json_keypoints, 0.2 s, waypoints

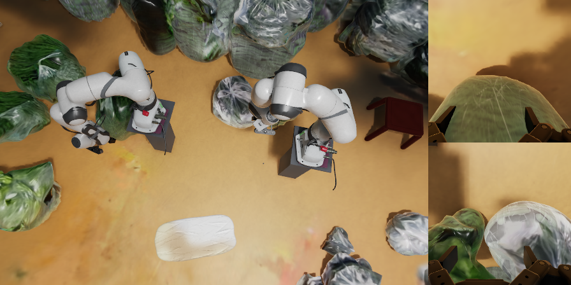R 130 -201 386, 34 3 -94, -9 100 0, 88. L -106 830 128, 47 -12 -87, 22 98 -2, 88. Camera -595 -11 1901, 32 5 -95, 20 -98 2
{"right": {"points": [89.5, -204.2, 498.3, 135.1, -254.8, 385.7, 125.7, -147.0, 385.4]}, "left": {"points": [-162.3, 844.2, 232.9, -93.8, 882.7, 127.2, -117.3, 776.9, 129.1]}}

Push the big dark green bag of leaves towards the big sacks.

{"right": {"points": [89.5, -204.4, 498.4, 135.0, -254.9, 385.6, 125.5, -147.0, 385.5]}, "left": {"points": [-135.3, 839.2, 238.4, -60.9, 875.7, 136.1, -85.8, 770.4, 137.7]}}
